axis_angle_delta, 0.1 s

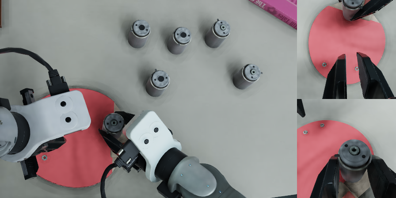R 279 -69 46, 62 64 -45, 72 -70 -1, 31. L 261 7 80, 12 -48 -87, -97 -26 1, 13. Camera 147 -3 733, 24 -17 -96, -6 -98 16

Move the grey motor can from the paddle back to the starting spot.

right position: 1.1 -2.8 1.9; rotation: 0.31 -0.35 -0.88 7.0; gripper: 2.8
left position: -0.9 1.0 -1.1; rotation: -0.01 -0.69 -0.72 0.5; gripper: 1.3
